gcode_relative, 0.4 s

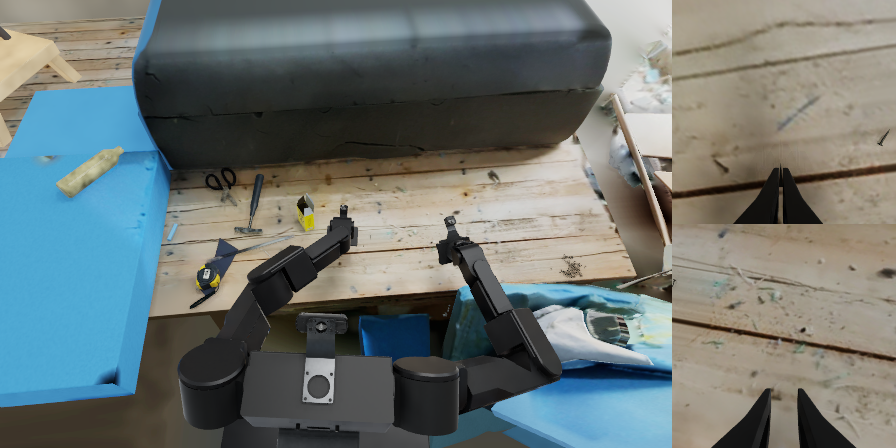R 517 -343 133, 62 20 -76, 31 -95 0, 17. L 568 -24 35, 21 -1 -98, -1 -100 1, 2. Camera -168 -41 1265, 55 3 -83, 5 -100 0

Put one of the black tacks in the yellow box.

T1 G91 G1 X0.0 Y0.0 Z0.0 A0.0 B0.0 C0.0 S18.0
T2 G91 G1 X-0.5 Y2.3 Z-0.3 A0.0 B0.0 C-0.2 S0.0
